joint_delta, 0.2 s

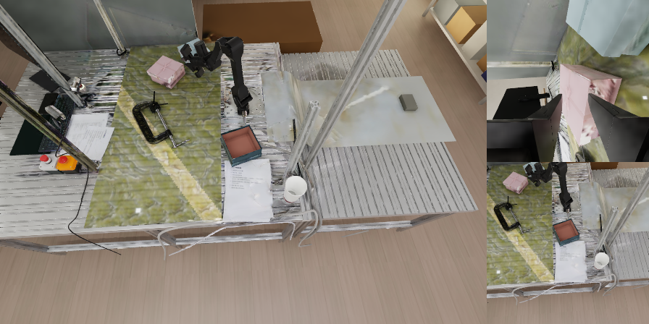R joints -136 99 36 40 -16 79, 341 -282 113, 81 -45 -37, -36 11 -93, 32. Camera 2 865 1084, 0 -45 -89, -100 0 0

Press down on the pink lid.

R501501498514500498501
